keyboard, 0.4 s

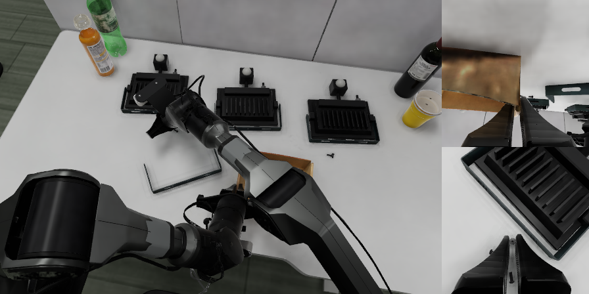R -143 679 432, -36 82 44, 71 -6 70, 6. L 36 655 225, 18 68 71, -98 8 17, 6. Camera 705, 0 89 45, 100 0 0

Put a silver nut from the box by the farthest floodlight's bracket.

R> x5 L> x3
